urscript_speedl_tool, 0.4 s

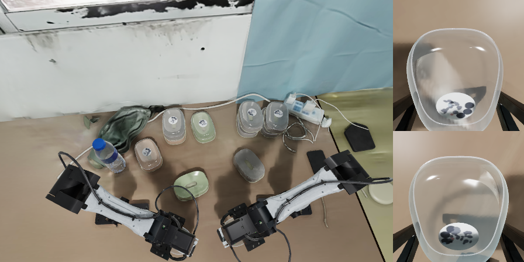R 155 922 84, -6 100 -3, -42 0 91, 93. L -101 942 58, 6 100 -2, -41 0 -91, 93. Camera 973, -1 89 46, 100 1 0

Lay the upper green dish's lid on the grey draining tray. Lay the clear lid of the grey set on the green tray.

speedl(in_tool([-0.102, 0.191, -0.027, -0.23, -0.27, 1.17]), a=5) # right
rq_move(27) # right
speedl(in_tool([0.010, -0.109, -0.052, 0.15, 0.02, -0.44]), a=5) # left
rq_move(28) # left
